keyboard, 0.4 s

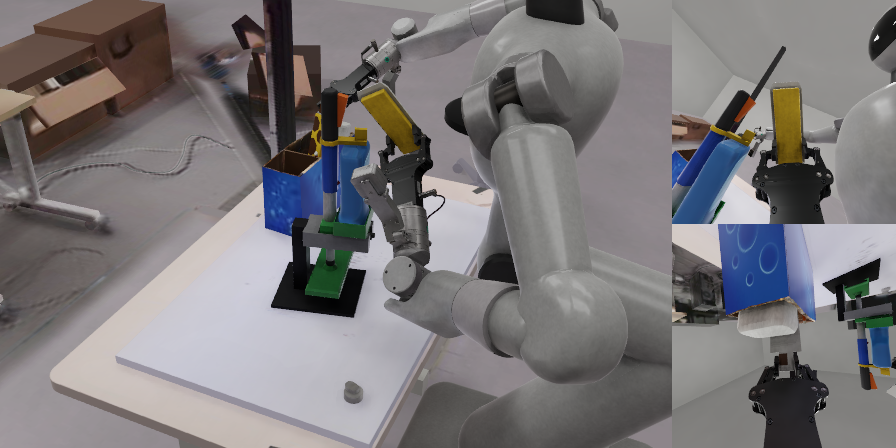R -18 688 1571, -73 43 -54, 58 -4 -81, 26. L 114 559 1136, -2 -53 85, 82 -50 -29, 44. Camera 935, 0 54 84, 100 0 0

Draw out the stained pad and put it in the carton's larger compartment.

R> a3 f10 s2 x25 L> x44
